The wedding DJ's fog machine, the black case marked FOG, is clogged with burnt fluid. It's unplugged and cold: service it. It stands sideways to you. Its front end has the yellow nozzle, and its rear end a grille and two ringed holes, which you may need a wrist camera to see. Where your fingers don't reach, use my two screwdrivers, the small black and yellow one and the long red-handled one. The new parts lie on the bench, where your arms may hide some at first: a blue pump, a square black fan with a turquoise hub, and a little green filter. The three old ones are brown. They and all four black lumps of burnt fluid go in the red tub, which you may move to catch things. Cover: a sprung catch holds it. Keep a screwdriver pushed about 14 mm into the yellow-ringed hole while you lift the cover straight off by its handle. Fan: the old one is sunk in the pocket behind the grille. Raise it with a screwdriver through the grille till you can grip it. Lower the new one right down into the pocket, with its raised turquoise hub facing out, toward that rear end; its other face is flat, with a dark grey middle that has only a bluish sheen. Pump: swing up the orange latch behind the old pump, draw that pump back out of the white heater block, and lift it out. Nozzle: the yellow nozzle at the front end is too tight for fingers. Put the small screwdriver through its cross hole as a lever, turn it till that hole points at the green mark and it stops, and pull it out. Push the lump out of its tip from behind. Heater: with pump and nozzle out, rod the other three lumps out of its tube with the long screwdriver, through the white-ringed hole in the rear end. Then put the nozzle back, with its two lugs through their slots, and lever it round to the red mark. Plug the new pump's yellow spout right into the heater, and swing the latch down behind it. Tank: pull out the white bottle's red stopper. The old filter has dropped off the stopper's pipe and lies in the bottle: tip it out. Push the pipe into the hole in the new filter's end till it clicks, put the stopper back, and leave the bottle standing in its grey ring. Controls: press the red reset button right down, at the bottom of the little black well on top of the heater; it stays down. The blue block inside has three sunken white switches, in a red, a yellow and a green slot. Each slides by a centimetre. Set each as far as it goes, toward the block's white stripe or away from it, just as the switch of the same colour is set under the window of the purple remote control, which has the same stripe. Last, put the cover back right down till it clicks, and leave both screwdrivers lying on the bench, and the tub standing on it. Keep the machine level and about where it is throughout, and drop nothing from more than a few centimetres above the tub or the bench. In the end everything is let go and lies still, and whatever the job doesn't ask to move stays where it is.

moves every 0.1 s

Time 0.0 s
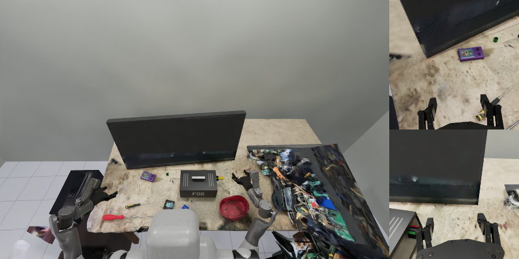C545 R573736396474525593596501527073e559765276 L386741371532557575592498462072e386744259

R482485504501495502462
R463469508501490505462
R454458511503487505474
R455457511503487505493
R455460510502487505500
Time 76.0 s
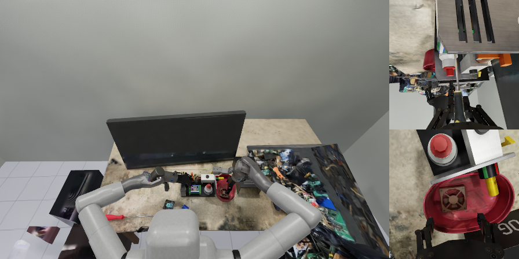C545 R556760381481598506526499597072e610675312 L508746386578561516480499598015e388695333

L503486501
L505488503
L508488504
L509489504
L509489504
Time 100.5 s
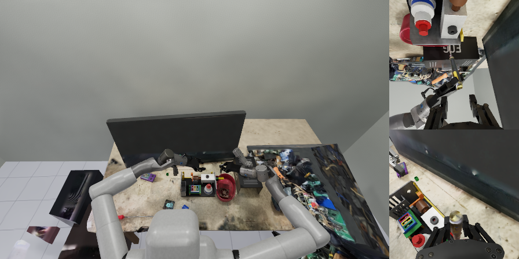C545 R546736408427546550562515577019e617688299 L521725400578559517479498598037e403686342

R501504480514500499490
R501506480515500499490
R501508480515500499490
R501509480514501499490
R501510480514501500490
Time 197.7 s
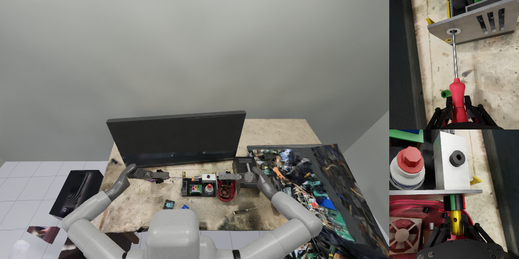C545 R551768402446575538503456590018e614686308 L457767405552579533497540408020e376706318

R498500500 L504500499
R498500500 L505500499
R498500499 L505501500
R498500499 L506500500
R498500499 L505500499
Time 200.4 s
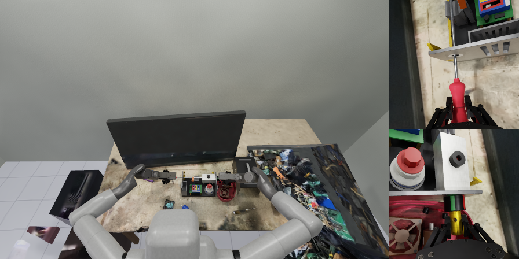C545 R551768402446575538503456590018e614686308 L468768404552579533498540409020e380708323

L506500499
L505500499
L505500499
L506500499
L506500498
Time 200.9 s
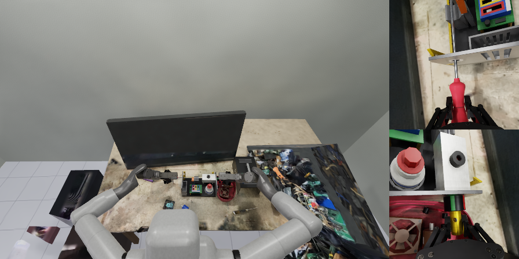C545 R551768402446575538502456590018e614686308 L470768404552579533498540409020e381708324

L506499498
L504500499
L504500499
L505500499
L505500499
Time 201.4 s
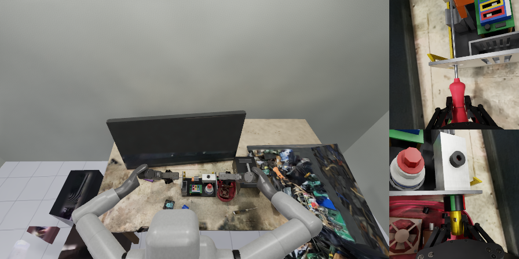C545 R551768402446575538502456590018e614686308 L472768404552579533498540409020e382708325

L505500499
L505500499
L504500499
L503500499
hold
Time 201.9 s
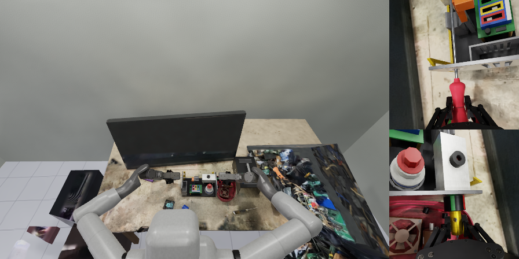C545 R551768402446575538502456590018e614686308 L474768404552579533498540409020e383709325

hold
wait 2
R499500500499500500514 L495500500
R500500500499500500514 L489500500
R500500500500500500511 L485500500
R504499502 L485500500
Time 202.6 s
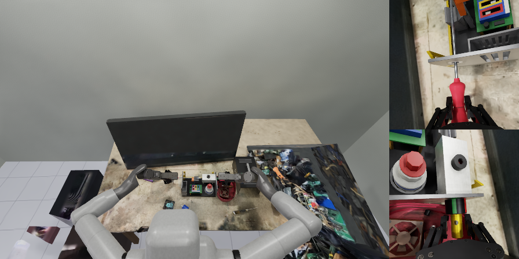C545 R550768401445575537502457590030e614686308 L470768404553578533497540409020e381708324

R505495501 L486500501
R505490500 L485500501
R505486500 L485500501
R504486500 L484500501
R505486499 L485500501
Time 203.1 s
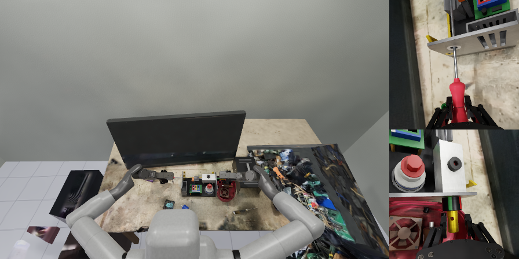C545 R551763401445575537502457590030e615685306 L464768404553578533497540408020e378707320

R505487498500500499500 L485500501
R506489496499500498500 L485500501
R506491494498500497500 L484500501
R506492492498501496500 L484500502
R506492492499501496500 L484500502
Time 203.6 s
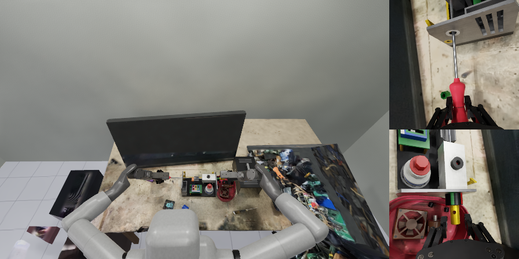C545 R553759397449579535500459591030e616684303 L457768404553578533497540408020e376706317

R506493491498500496500 L484500501
R506495490498500496500 L484500501
R506496490498500496500 L484500501
R506496489497500496500 L485500501
R507496489497501496500 L485500501
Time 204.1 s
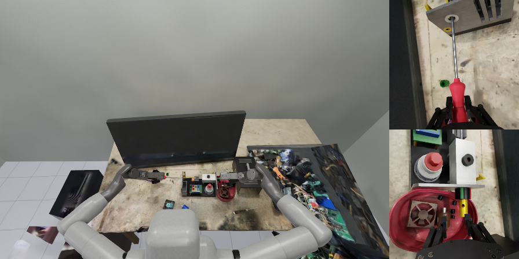C545 R555756391454583531496464593030e617683299 L451768404553578533497540408020e374705314

R507496489498501496500 L484499501
R506497489498500496500 L484499502
R506497489498500496500 L484499502
R507498489497500495500 L485499502
R506499489497500495500 L484499502
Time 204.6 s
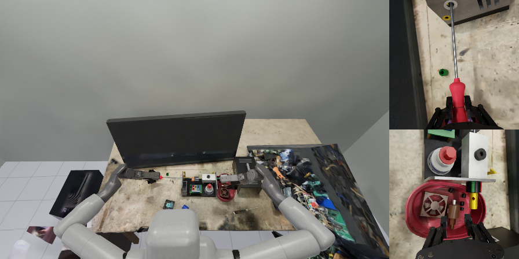C545 R558755385461588527493468595030e618683296 L444768405553579533497540408020e372705312

R506499490498500496500 L484499502
R506500489498501496500 L484499501
R507500489497501496500 L485499501
R505500489497500496500 L485499501
R506500490498500496500 L484499502
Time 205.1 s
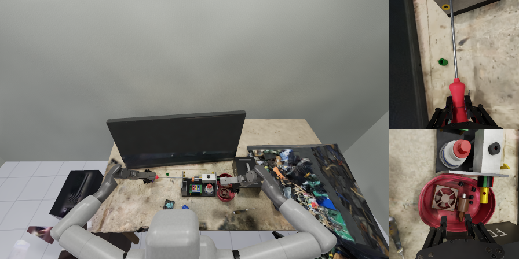C545 R560755380467592522490473596030e618683295 L437768405553578533497540408020e371704309

R506501489498500496500 L484498502
R506503489498501496500 L484498501
R506504489497501496500 L484498501
R506505489497500496500 L484498501
R506505490498500496500 L485497502
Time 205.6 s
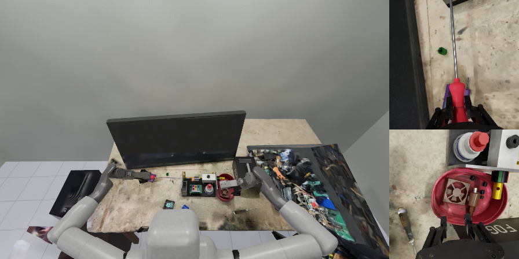C545 R562757375473595519488477597030e619684293 L431767405552579533497540408020e370703307

R505506489497500496500 L485497502501500501490
R505505489497501496500 L485497502
R506505489498501496500 L484496501
R505505489498500496500 L484496501
R505507490497500497500 L485496502
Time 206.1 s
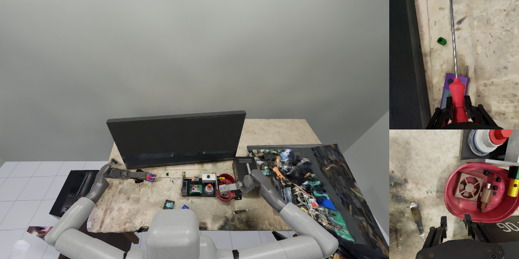C545 R564759369480597515486482597030e619684292 L424767405552579533496540409020e369703306

R505507491498500497500 L485496502
R505508491498501497500 L485496502500500501490
R504508490498501497500 L484496502
R505508491498500497500 L484496502
R504509491497500497500 L484496501
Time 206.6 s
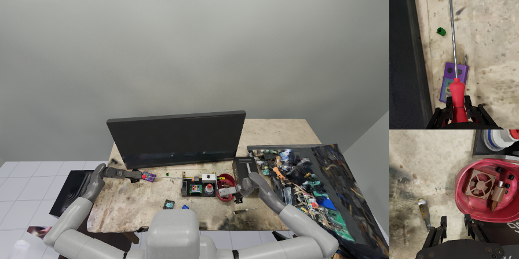C545 R566763364486598511485486598030e619685291 L417766405551579532496540408020e369702305

R504509491497501497500 L485496501
R504508491498500497500 L485496502
R505508491498500497500 L485496502501500501490
R505509490497501497500 L484496502
R505509490497501497500 L484496501
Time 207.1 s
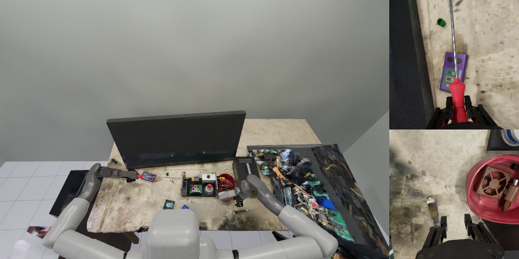C545 R568766361490599508484490598030e619685291 L411765406551580533495541409020e369702304

R504509491498500496500 L484496501
R504508491498500496500 L485496501
R504509490498500497500 L485496502500499501490
R505509491498501497500 L485496501
R504509490497501497500 L485496502
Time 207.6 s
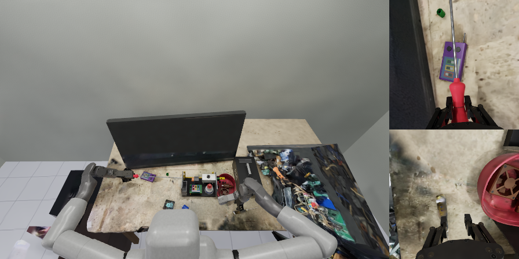C545 R569771356497600505483495598030e619685291 L404764406550580533495540409020e368702303

R504508490497500497500 L484496501
R504509491498500497500 L484496502
R505509491498500497500 L485496501
R505509491498500497500 L486496501
R503505494 L489499498499500501490
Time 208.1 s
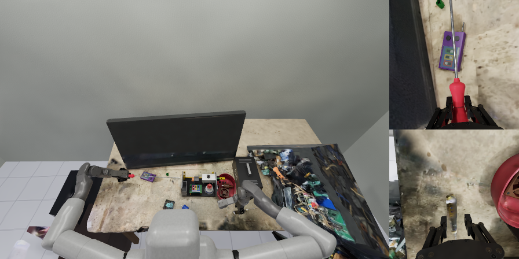C545 R571774352501600502482499598030e619686292 L397764406550581532495540408020e368701304

R501502497 L491501496497499501490e500494502
Re501505500 L493504493495499500490e501494503
Re501506499 L494506491494500500490
R501502499 L495508491494500500490
L496507491495499500490
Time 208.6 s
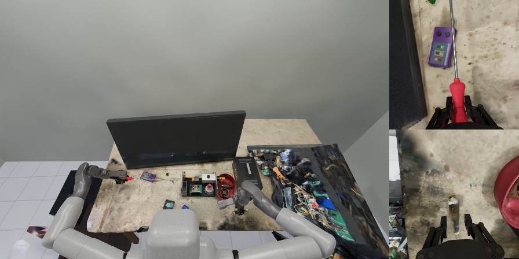C545 R571775351502600501482500598030e619687292 L394766402550583526496532405020e369700305

L496505494497499500490
L496505494496499500490
L496506493495499500490
L497506493496500500490
L497505493496500500490
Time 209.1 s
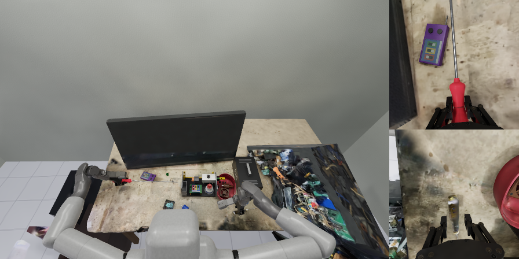C545 R571775351502600501483499598030e619687292 L393769399549584521497525403020e369700305

L497505494496499500490e500493502
L497505495497499500490e500492502
L496503496498500501490
L497502497498500500490
L498502496498500500490
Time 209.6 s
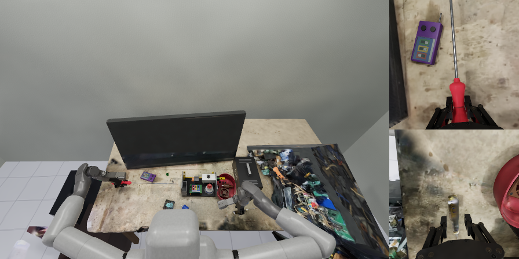C545 R571775351502600501483499598030e619687292 L392771396549585517498520402020e369699306

L498503496498499500490
L498503496497499500490
L497503495
L498503496498500500490
L498503496e501493503
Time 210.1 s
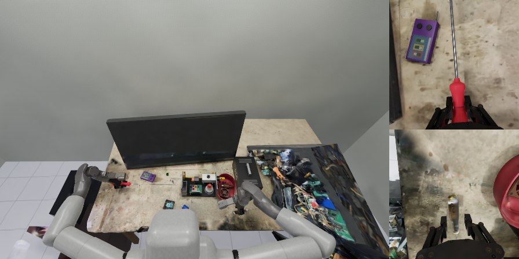C545 R571775351502600501483499598030e619687292 L392773395550586514499517401020e369698307

L498503496497500500490e501492504
L496502497
L497502497498500500490
L497502497
L498502497498499500490
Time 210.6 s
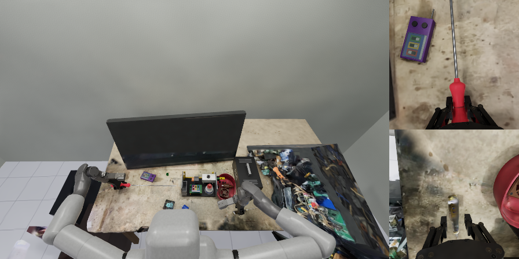C545 R571775351502600501483499598030e619687292 L391774393550586511499514401020e370697308

L499502497
L499501498
L499501498e501495502
Le501495502
hold
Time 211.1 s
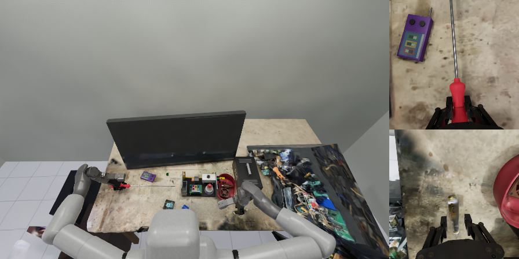C545 R571775351502600501483499598030e619687292 L391774392550586511500513401020e370696308

hold
hold
hold
hold
hold
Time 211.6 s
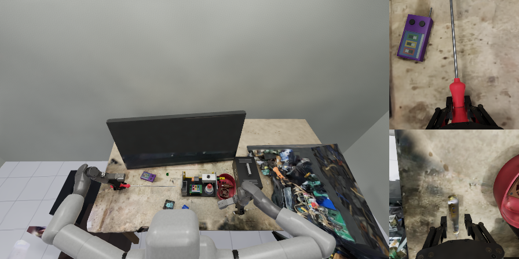C545 R571775351502600501483499598030e619687292 L391774392550586511500512401020e370696308

hold
R500504500 L500504501
R500509500 L500508501
R501513499 L499512499
R501513498 L499513498
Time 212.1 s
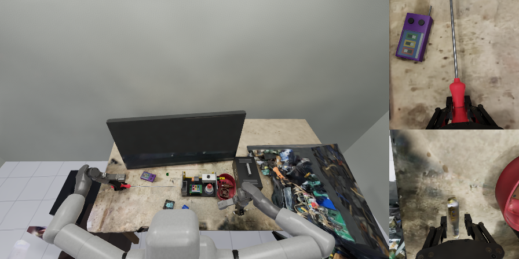C545 R572778351502600501483499599030e619687292 L391777393550586511499513401020e370696309

R500513499499499500500 L499512499
R500513500 L499511499e503498507
R499512499 L499511499e503497507
R499512498 L497510499
R499508498500499500471 L498505500499500500514
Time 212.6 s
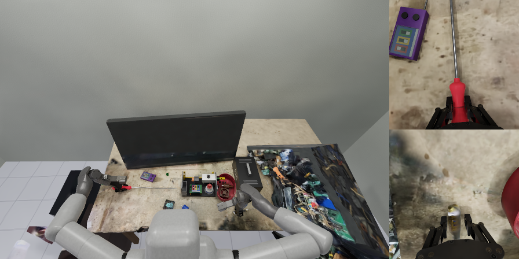C545 R572784352502600501482499598030e619687295 L391782393550586511499513401020e371696311

R500504498500499500471 L499502499499500500511
R499502500500499500482 L499501499500500500509
R499501500500500500482 L499501499
R499501500500500500482 L498496499
L498492499
